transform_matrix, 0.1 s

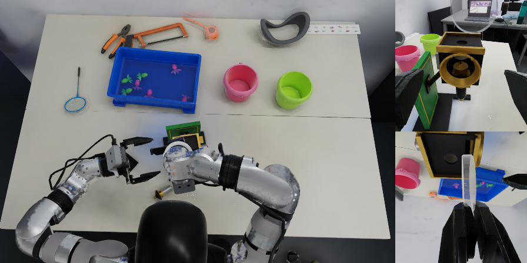R 275 13 310, 53 6 -85, -21 98 -6, 9. L 265 82 233, 27 -96 -7, -96 -27 -2, 82. Camera 24 -32 1079, 35 0 -94, 2 -100 1
right matrix: -0.821 -0.208 0.531 0.275 -0.207 0.976 0.061 0.013 -0.531 -0.059 -0.845 0.310; gripper: 0.009
left matrix: -0.001 -0.963 0.270 0.265 -0.068 -0.269 -0.961 0.082 0.998 -0.020 -0.065 0.233; gripper: 0.082

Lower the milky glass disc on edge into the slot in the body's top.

right matrix: -0.780 -0.186 0.598 0.287 -0.157 0.982 0.101 0.016 -0.606 -0.015 -0.795 0.310; gripper: 0.000
left matrix: -0.001 -0.963 0.269 0.265 -0.068 -0.269 -0.961 0.082 0.998 -0.019 -0.065 0.233; gripper: 0.083
